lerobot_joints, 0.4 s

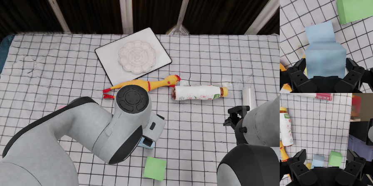R joints 1 -41 1 -153 0 112 44, 332 -238 327, 1 0 -100, -100 -4 -1, 85. L joints -15 4 -16 -145 2 148 38, 395 12 124, 0 1 -100, -90 44 1, 85. Camera 250 -5 857, 36 0 -93, 3 -100 1
{"right_j1.pos": 1.0, "right_j2.pos": -40.9, "right_j3.pos": 0.5, "right_j4.pos": -152.6, "right_j5.pos": 0.3, "right_j6.pos": 112.2, "right_j7.pos": 44.1, "right_grip.pos": 100, "left_j1.pos": -14.5, "left_j2.pos": 4.0, "left_j3.pos": -16.3, "left_j4.pos": -144.7, "left_j5.pos": 2.1, "left_j6.pos": 148.2, "left_j7.pos": 38.3, "left_grip.pos": 100}

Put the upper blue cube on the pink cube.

{"right_j1.pos": 1.0, "right_j2.pos": -40.9, "right_j3.pos": 0.5, "right_j4.pos": -152.6, "right_j5.pos": 0.3, "right_j6.pos": 112.2, "right_j7.pos": 44.1, "right_grip.pos": 100, "left_j1.pos": -14.5, "left_j2.pos": 4.4, "left_j3.pos": -16.2, "left_j4.pos": -144.9, "left_j5.pos": 2.2, "left_j6.pos": 148.9, "left_j7.pos": 38.3, "left_grip.pos": 100}
